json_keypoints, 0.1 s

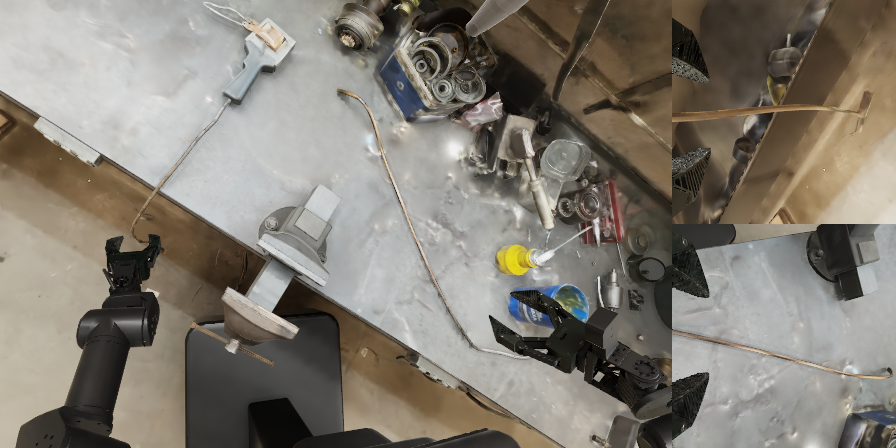R 230 -346 209, 46 34 -82, 59 -81 0, 69. L 428 395 -263, 61 5 -79, -7 100 0, 61. Camera 311 219 905, 12 -31 -94, -4 -95 30
{"right": {"points": [174.5, -386.5, 307.1, 203.9, -310.0, 208.7, 256.1, -382.0, 208.5]}, "left": {"points": [354.2, 389.5, -168.4, 425.0, 435.4, -262.9, 430.5, 354.6, -263.3]}}

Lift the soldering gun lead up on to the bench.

{"right": {"points": [174.5, -386.2, 307.1, 203.6, -309.4, 208.7, 256.4, -382.3, 208.6]}, "left": {"points": [364.5, 390.7, -177.2, 435.3, 436.4, -271.5, 441.1, 356.7, -271.9]}}
